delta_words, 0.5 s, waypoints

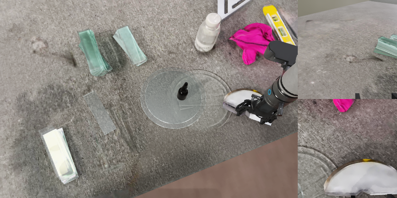R 302 679 209, -1 100 -1, 93 0 -35, 62. L -416 572 186, 30 58 75, 92 1 -38, 62. Camera 705, 1 93 36, 100 -1 0

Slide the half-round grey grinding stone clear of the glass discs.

R right 16 up 6 away 29 cw 3 open 1
